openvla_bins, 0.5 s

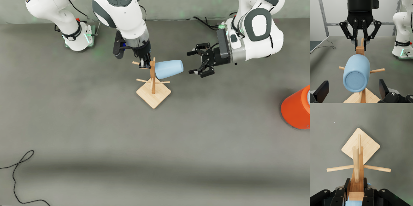R -27 -175 828, 20 34 92, 8 -94 33, 27. L 143 -175 811, -93 15 33, -3 -94 35, 89. Camera 1052, -3 -35 -94

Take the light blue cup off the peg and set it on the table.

128 128 128 128 128 128 0 96 133 141 128 129 129 255
